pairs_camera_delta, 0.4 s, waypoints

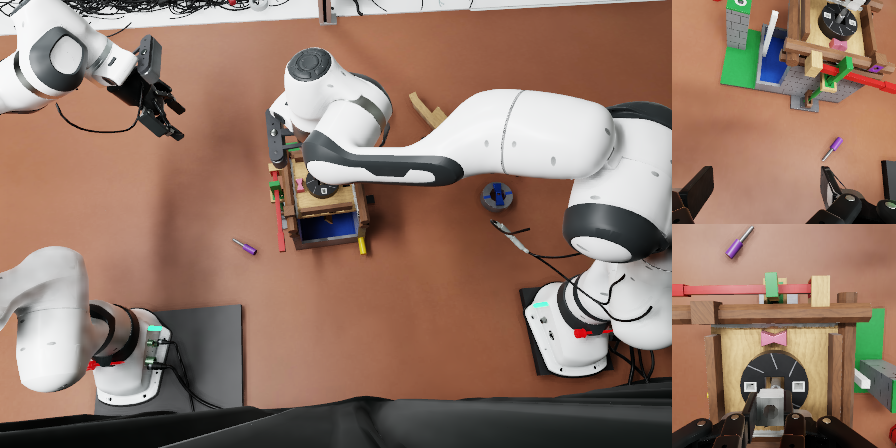R -39 -125 1028, 0 35 94, -14 -93 35, 26. L -350 -225 1045, 52 45 73, 16 78 -60, 88. Camera 1171, -1 -35 -94

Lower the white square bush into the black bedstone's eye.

R: position x=+2 y=+5 z=+14 rotation rx=+0.0 ry=+0.3 rz=-0.1 grip=-26 | L: position x=+0 y=+0 z=+0 rotation rx=-0.1 ry=+0.0 rz=+0.0
